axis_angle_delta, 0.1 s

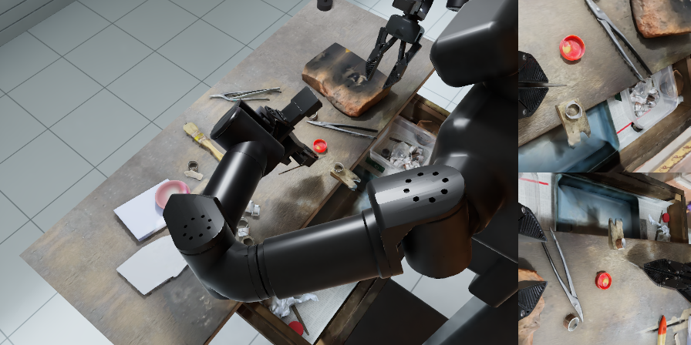R 319 -264 131, -3 65 -76, 100 4 -1, 41. L 329 -9 64, -23 -55 -80, -93 36 2, 4. Camera -15 588 1026, 36 -42 -83, -76 -65 0

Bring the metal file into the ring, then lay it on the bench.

right position: 0.0 0.0 0.0; gripper: 4.2
left position: 0.4 0.8 -2.2; rotation: -0.89 0.34 0.31 3.1; gripper: 0.0
